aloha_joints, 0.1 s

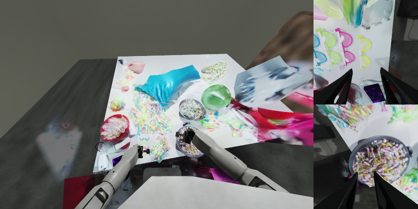R joints -4 -36 41 90 37 -49 60, 394 -209 262, 0 0 -100, 95 -31 1, 36. L joints -5 24 -33 -67 -53 18 48, 307 243 90, -1 0 -100, -100 -3 1, 62. Torso joints -65. Base. Camera 159 59 1157, 60 1 -80, 0 -100 -1
[-0.091, 0.423, -0.572, -1.162, -0.918, 0.319, 0.845, 0.69, -0.067, -0.621, 0.713, 1.575, 0.648, -0.852, 1.054, 0.39, -0.065, 0.000, 0.000, 0.000]

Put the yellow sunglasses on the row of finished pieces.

[-0.080, 0.414, -0.575, -1.139, -0.919, 0.307, 0.828, 0.71, -0.067, -0.621, 0.713, 1.575, 0.648, -0.852, 1.054, 0.41, -0.065, 0.000, 0.000, -0.001]
